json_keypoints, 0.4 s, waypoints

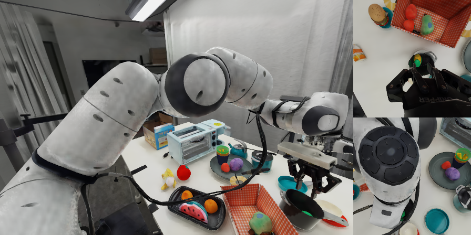R 680 -204 157, -14 -1 -99, 27 96 -5, 41. Camera 110 -280 590, 52 80 -29, 82 -56 -9
{"arm": {"points": [697.3, -202.9, 276.1, 671.8, -233.7, 158.9, 688.6, -174.9, 155.8]}}

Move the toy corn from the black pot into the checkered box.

{"arm": {"points": [714.4, -216.7, 246.2, 686.4, -247.4, 129.5, 703.2, -188.4, 126.2]}}
